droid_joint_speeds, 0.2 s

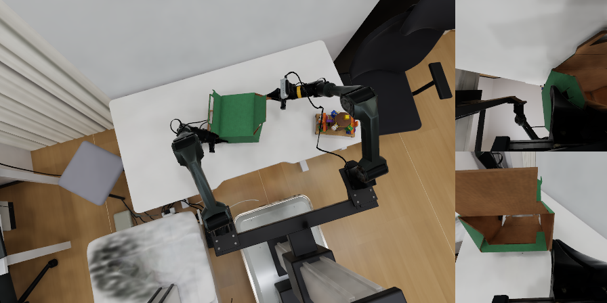R joints 6 140 -79 -84 -54 37, 462 -77 147, 29 84 -46, 94 -33 -2, 0. L joints 6 153 -88 -51 69 -26, 340 173 49, -29 -77 -57, 94 -35 -1, 3. Camera 42 257 1255, 20 -6 -98, -29 -96 0

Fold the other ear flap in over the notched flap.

[0.15, -0.07, 0.29, 0.31, 0.04, -0.29, 1.00, -0.01, 0.00, -0.02, 0.02, 0.01, -0.04, 1.00]
